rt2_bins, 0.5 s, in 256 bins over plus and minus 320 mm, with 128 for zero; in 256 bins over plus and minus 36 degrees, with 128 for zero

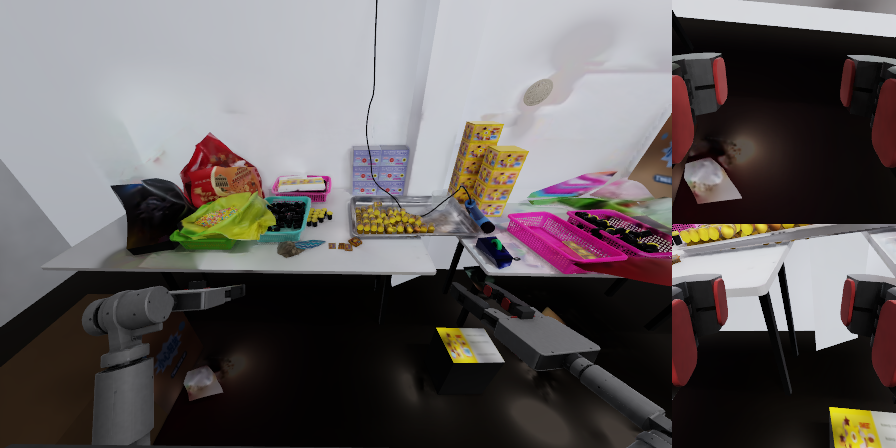R 665 -444 45, 94 20 -27, 16 -97 -17, 106. L 705 430 -10, 72 2 -69, 2 -100 -1, 106. Base. Head 0 32. Camera 131 -1 649, 84 2 -54, 1 -100 -2

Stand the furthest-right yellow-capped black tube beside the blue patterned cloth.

0 122 126 152 100 144 174 0 128 129 150 129 130 129 0 128 128 128 128 128
